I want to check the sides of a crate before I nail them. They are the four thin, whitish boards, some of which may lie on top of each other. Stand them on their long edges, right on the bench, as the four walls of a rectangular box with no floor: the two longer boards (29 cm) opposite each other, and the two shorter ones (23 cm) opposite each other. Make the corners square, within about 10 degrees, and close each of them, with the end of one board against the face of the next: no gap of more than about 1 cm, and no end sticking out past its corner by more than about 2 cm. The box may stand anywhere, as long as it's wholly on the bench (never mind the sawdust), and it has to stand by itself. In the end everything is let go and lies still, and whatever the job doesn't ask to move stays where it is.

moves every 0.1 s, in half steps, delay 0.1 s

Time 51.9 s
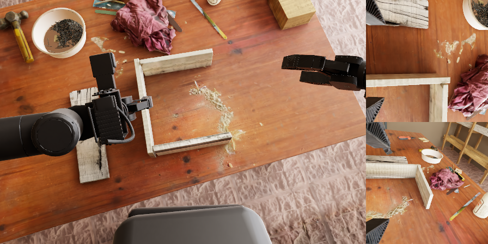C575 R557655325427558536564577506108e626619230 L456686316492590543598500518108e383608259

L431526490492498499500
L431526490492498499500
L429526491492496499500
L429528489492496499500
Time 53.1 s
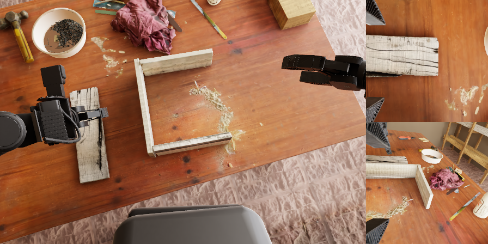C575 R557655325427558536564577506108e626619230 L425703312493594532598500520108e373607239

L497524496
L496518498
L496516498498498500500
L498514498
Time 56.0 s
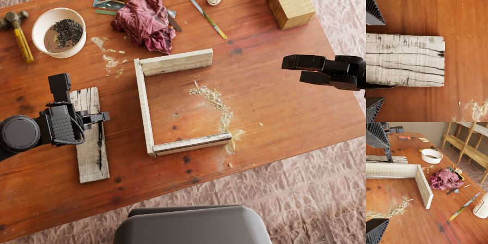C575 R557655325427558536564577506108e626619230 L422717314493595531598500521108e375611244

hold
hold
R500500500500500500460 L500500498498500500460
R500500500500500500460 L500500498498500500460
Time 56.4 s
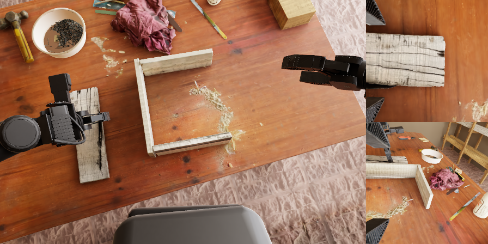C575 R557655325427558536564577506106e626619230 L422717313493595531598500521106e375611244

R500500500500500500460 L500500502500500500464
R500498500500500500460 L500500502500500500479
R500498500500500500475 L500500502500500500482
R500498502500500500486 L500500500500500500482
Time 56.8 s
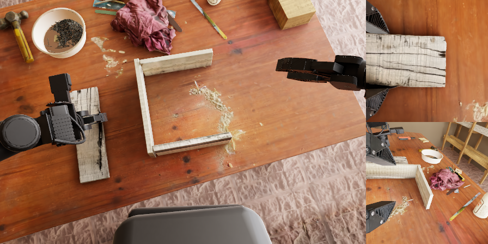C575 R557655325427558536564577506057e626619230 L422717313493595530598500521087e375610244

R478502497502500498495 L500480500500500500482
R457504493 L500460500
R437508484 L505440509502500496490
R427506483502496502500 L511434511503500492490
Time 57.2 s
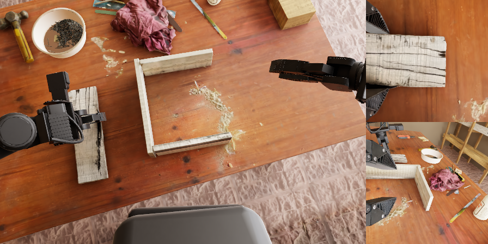C575 R552655325428559538565576506048e626620230 L423713313494595530598500521087e374609242

R424506481 L511434511505500493490
R425506483502498500500 L522444515505500489490
R424504483504498500500 L534452518506502483490
R425504483 L538456521508502481490
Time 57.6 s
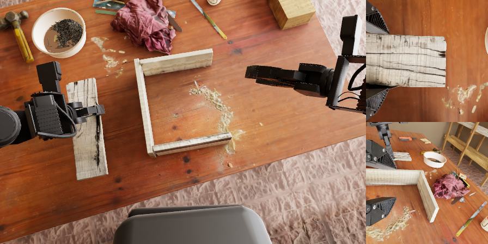C575 R538657322428558538565575508048e624625231 L427701315501595532598492520087e372606239

R425506483502496500500 L534460520509500479490
R423502485 L538466521507502479490
R423500485504496502500 L534470520506502481490
R424500483 L536468520506500481490
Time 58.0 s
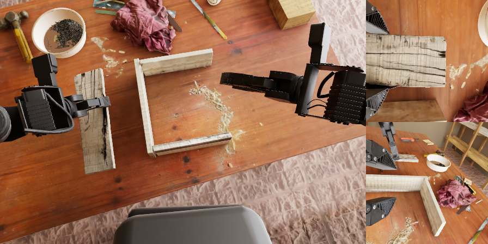C575 R524658320428558538565575510048e620632234 L435695318516592536595476518087e372605237

R424502483504496500500 L536468518507500479490
R424500483 L536470520509500479490
R424500483 L534470520508500481490
R421500484502498500500 L536470518506500481490
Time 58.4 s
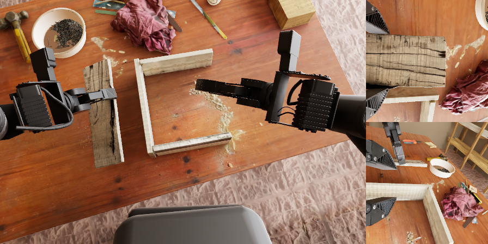C575 R509659317428558538566574513048e614640238 L443689322530587540591461516087e371605236

R424500483504496500500 L536472516506502481490
R422498483504496502500 L534472518507502479490
R424500483 L536472518507500479490
R422500481502496502500 L536472518506500481490e502512502
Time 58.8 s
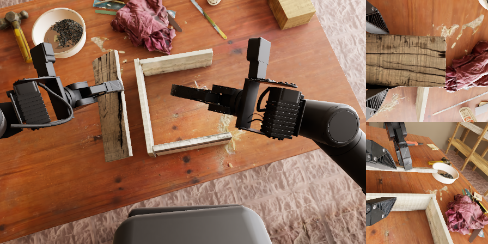C575 R495660314428557539566574515048e605648243 L450683326543579544584447513087e372605236

R424500483 L538472517506502481490e502514502
R424500483504496500500 L538474517505502478490
R425500483e434536516 L537476514505500478490
R441508505503498494500e436524527 L532476516506500483490
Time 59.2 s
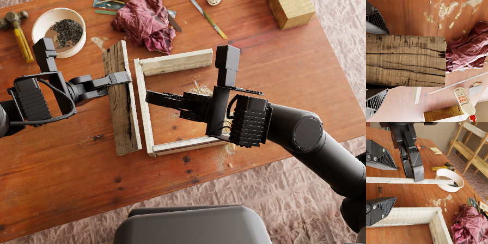C575 R481661312427557539566573518048e594654247 L458677329554570547575435510087e372606237

R455512525503500490500 L529478512504502484490
R468510530505500491500 L525482511504502486490
R476506519503498492500 L515488508503500492490
R482508516501500494500 L509492505503500494490
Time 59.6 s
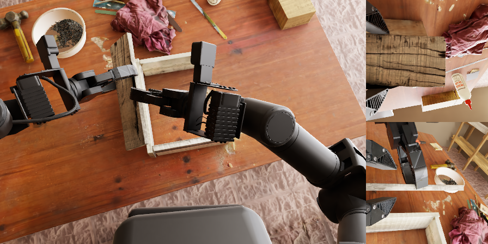C575 R473664316431560540571568519048e584656253 L463674331561563548569427507087e372607239

R484506514502500496500 L509490505
R487508510 L507494505500500496490
R487506508500500498500 L507494505
R489506507 L505494505
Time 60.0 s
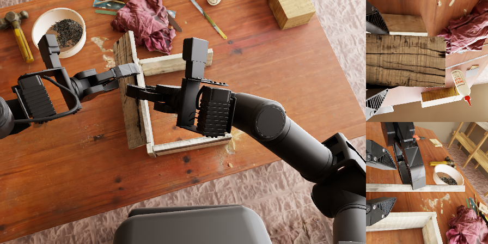C575 R471666319433562541573566519048e581656255 L465673332563561548566426506087e373607239

R489504507500500498500 L506494503502500496490
R491504507502500498500 L504494502
R489502505502498498500 L504496502
R489504505 L504494502500500498490
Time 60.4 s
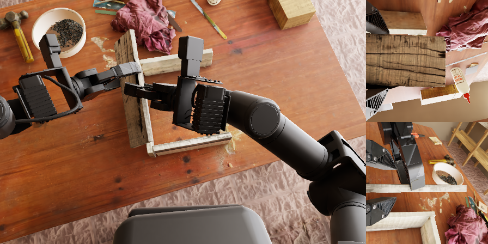C575 R469667320434563541574565519048e580656257 L466672332564559549565424506087e373608240

R492500503 L504496502
R496498500 L502496502
R496498500 L502496500
R496498500 L502496500
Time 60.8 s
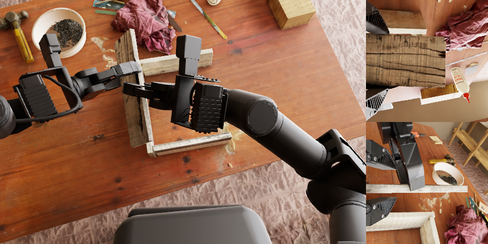C575 R469667321434563541574564520048e579656257 L466672333564559549565424506087e373608240

R496498500
R496498498
hold
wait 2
R500500500500500498460
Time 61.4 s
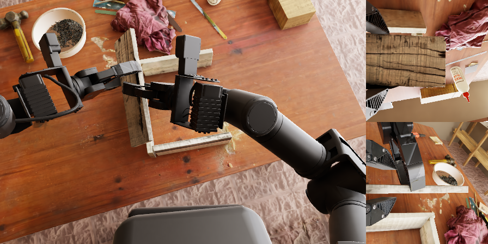C575 R468667321434563541574565520048e579656257 L466671333565559549565424506087e373608240

R504502500500500498460
R502502500500500500461
R502502500500500500479
R498498500500500500487
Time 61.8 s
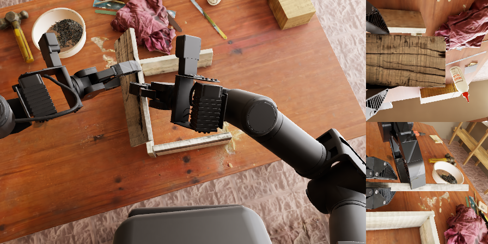C575 R469668321435563541574564520014e579656257 L466671333565558549565424506087e373607240

R498498500500500500486
R498498498500500500487 L500500498500500500522
L500500498500500500522
L500500500500500500519
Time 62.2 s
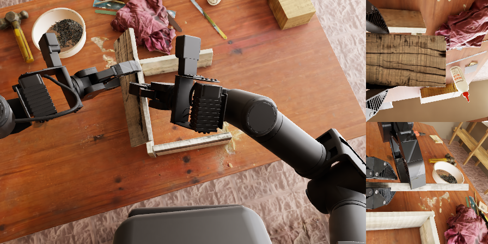C575 R469668321435563541574564520014e579655257 L466671333565558549565424505094e373607240

L496502502500498500509
R524498505501500494490 L482494500
R545498507501502488490 L470486494
R567498514502504482490 L456476495
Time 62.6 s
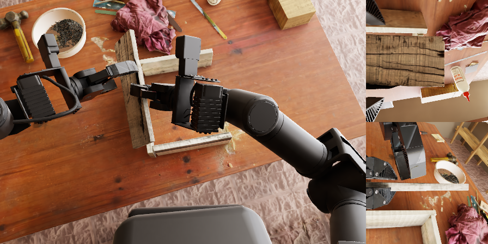C575 R471668320436565541576562520014e580655258 L465671332565558549564424506108e372607238

R573498513502502480490 L452472496
R575496515502502480490 L450472498
R577496515503502478490 L450470496
R577496515503502478490 L448470496
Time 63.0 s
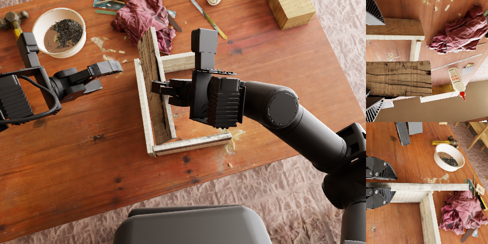C575 R485668322447573542584550519014e587650259 L456666330565558549564424506108e370605232

R575496515504502480490 L450470496
R577496513504502480490 L452470494
R579498514503502478490e547452508 L450470494
R577496515503504478490e547444510 L450470496
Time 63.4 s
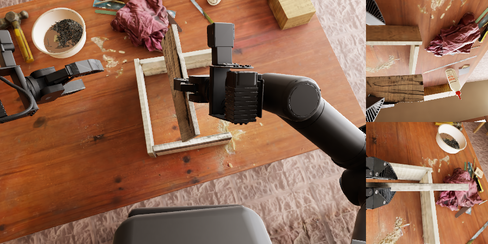C575 R500668324458580543591537519014e594644260 L447661328565558549564424506108e369603226

R577498515503504476490 L458474499
R577498511503502478490 L466478498
R575498511503502478490 L470482498
R579502514503504478490e538446499 L480488500
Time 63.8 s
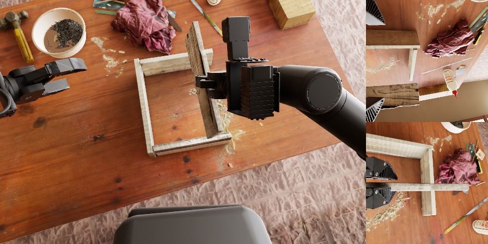C575 R514667326471585545596523519013e601635261 L439656327565558549564424506108e368601222

R577506513501502478490e540440499 L492494503
R581506514503502476490
R563528512502502480490
R549554508500504484490
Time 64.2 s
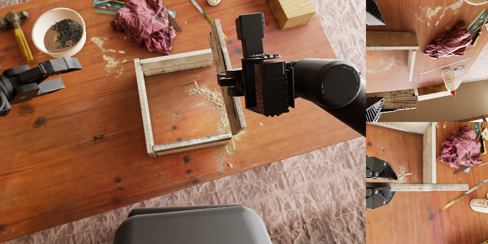C575 R528669328484587546598508518013e607627260 L438655327565558549564424506108e368601221

R540562501500502486490e513490490
R520566498499502492490e509496491
R506566499
R497568496
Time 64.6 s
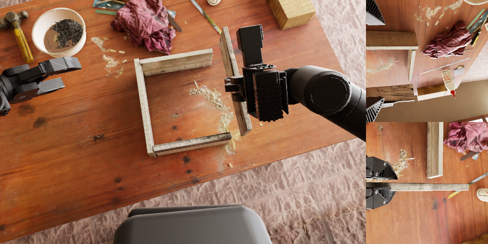C575 R534681329491588547599501517013e609627259 L437655327565558549564424506108e368601221

R497546494
R498536496
R496534500
R496536498
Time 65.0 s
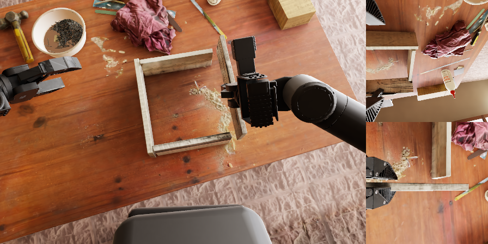C575 R532690329492588547599501516013e608630258 L437655327565558549564424506108e368601221

R496530498
R500524498
R500520498e500496504
R500516500e500494504
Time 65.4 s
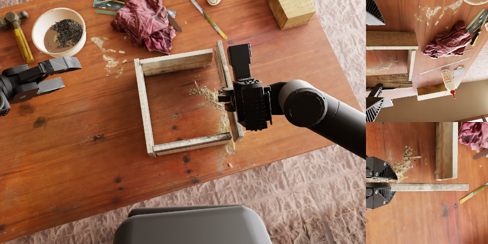C575 R531695328491588546599501517014e607632257 L437655327565558549564424506108e368601221

R506512503
R505510505
R504512502
R502512500
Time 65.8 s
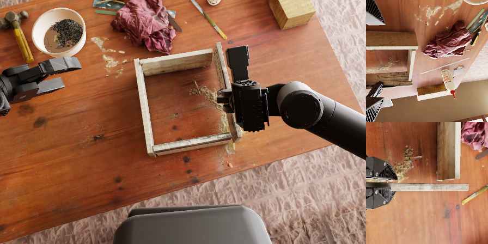C575 R531697328492588547599501517014e607632258 L437655327565558549564424506108e368601221

R502510500
R502506500
hold
hold
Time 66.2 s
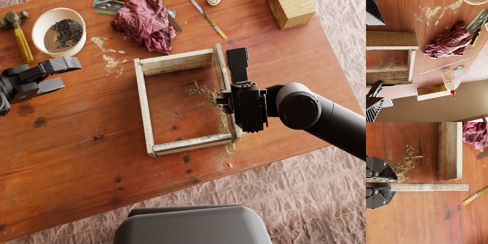C575 R531699328492588547599501516014e606633258 L437655327565558549564424506108e368601221

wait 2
R500502500
R498504500500498498490
R494506499
R492506499
R496504500
R500504500
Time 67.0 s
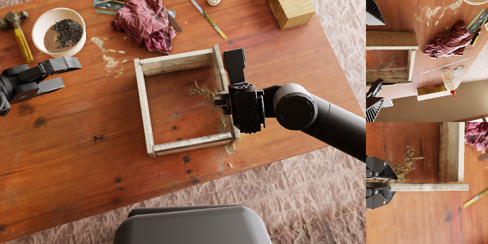C575 R530700328492588547598500517014e605633258 L437655327565558549564424506108e368601221

R500506500
R500508500
R498508500
R500508500
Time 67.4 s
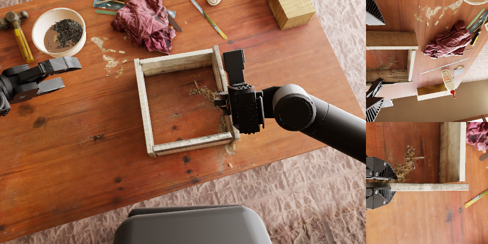C575 R530701328492588547598500517014e605634258 L437655327565558549564424506108e368601221

R500508500
R500500500
R500500500
hold
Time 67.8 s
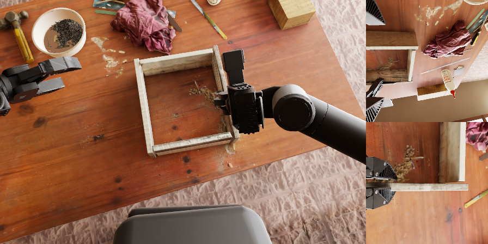C575 R530701328492588547599500517014e605634258 L437655327565558549564424506108e368601221

hold
hold
R500500500500500500540
R500500500500500500540
R500500500500500500540
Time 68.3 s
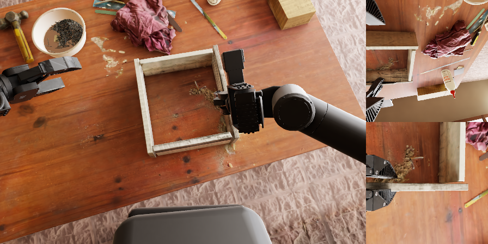C575 R529701328492588547599500517027e605634258 L437655327565558549564424506108e368601221

R500500500500500500538
R500478500500500500525
R500454500500500500515
R506416501502500500505
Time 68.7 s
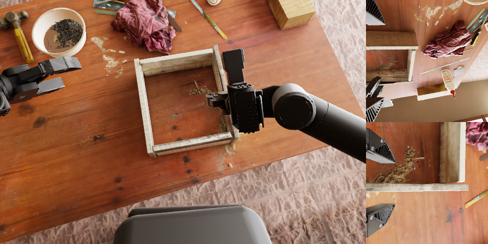C575 R529699328492588546599500517071e605633258 L437655327565558549564424506108e368601221

R512394499
R533392492
R553402480
R574418471
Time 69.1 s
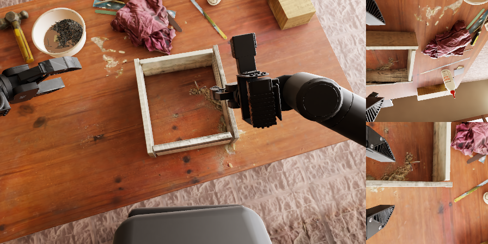C575 R533680325492589546598500517074e610625258 L437655327565558549564424506108e368601221

R583428466
R587434460
R587434460
R589436460
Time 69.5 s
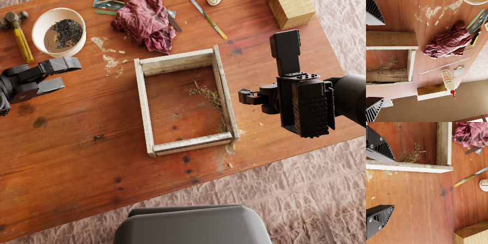C575 R549666317491589546598501518074e622613246 L437655327565558549564424506108e368601221

R590436458
R557460477
R523484497
hold
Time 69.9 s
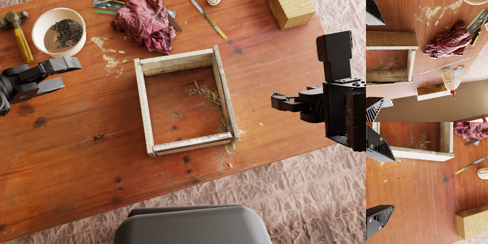C575 R562656311492588547599500517074e629601232 L437655327565558549564424506108e368601221

hold
hold
hold
hold
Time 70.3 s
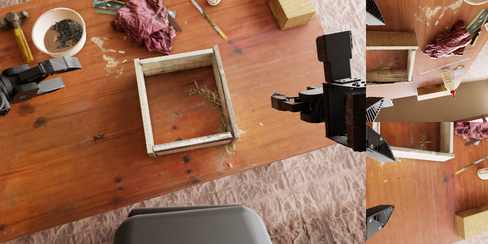C575 R562656311492588547599500517074e629601232 L437655327565558549564424506108e368601221

hold
hold
hold
hold
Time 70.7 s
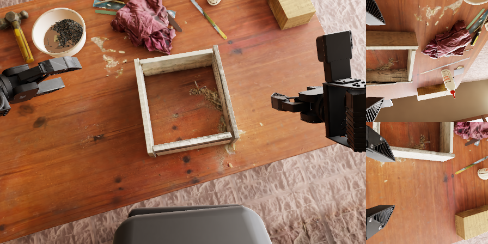C575 R562656311492588547599500517074e629601232 L437655327565558549564424506108e368601221

hold
hold
hold
hold
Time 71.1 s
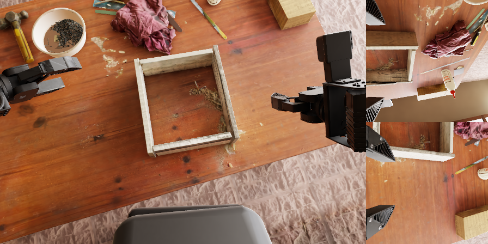C575 R562656311492588547599500517074e629601231 L437655327565558549564424506108e368601221

done
